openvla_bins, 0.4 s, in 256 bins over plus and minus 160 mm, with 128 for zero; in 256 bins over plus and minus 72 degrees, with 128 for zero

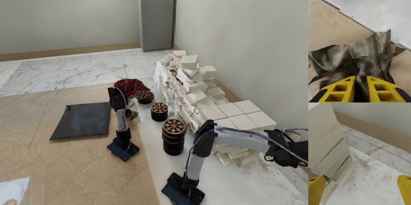R 557 206 756, 54 4 84, 76 41 -51, 94. L -205 95 1364, 35 36 87, 77 42 -48, 13. Camera 919, -1 -80 -60

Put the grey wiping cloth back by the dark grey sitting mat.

128 128 128 128 128 128 255 128 127 128 128 128 128 24
